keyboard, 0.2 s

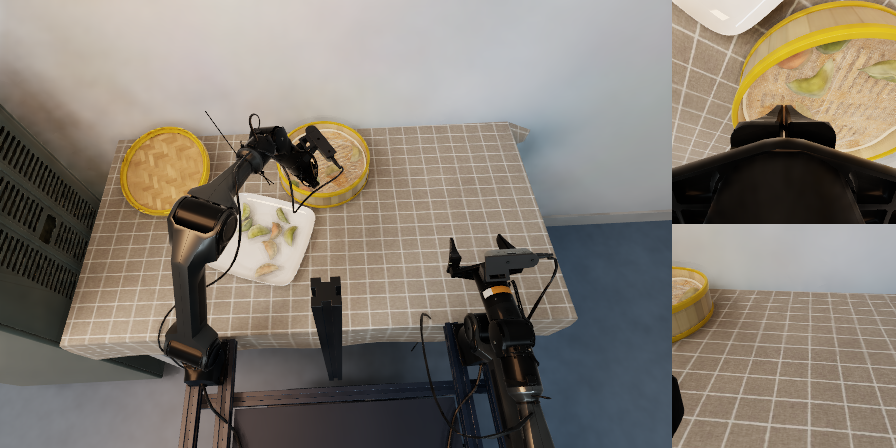R 296 760 365, -5 25 97, 100 -3 6, 100. L -74 826 599, 35 91 24, -55 0 83, 1. Camera 936, -1 88 48, 100 1 0

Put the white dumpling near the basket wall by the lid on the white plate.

L> d1 w1 x1
